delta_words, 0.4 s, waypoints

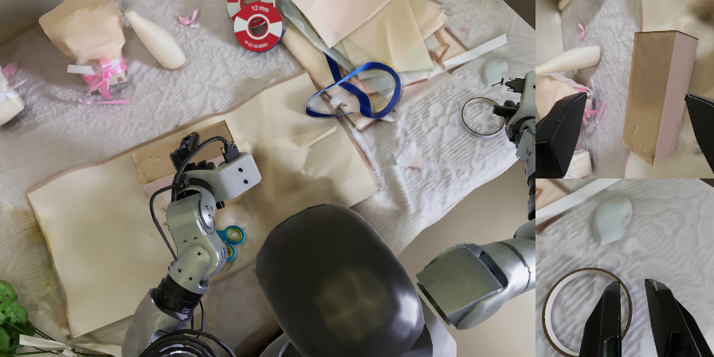R 440 905 491, 15 63 76, 98 1 -20, 16. L -100 818 353, 1 63 77, 34 73 -60, 71. Camera 961, 0 93 36, 100 0 0

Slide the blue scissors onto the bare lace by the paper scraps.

R right 0 cw 1 open 1 L left 57 down 38 near 16 tipnear 13 cw 18 tipleft 31 open 1
